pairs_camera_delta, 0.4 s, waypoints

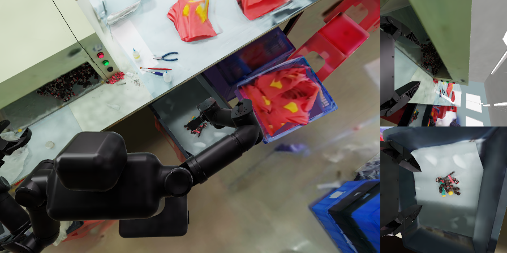R 92 -68 1330, 1 2 100, -63 -78 2, 94. L -720 -18 950, 32 -81 50, 94 33 -6, 94. Camera 1117, 0 -24 -97

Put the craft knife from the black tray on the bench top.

R: position x=-31 y=+96 z=+62 rotation rx=-10.4 ry=-3.5 rz=-25.3
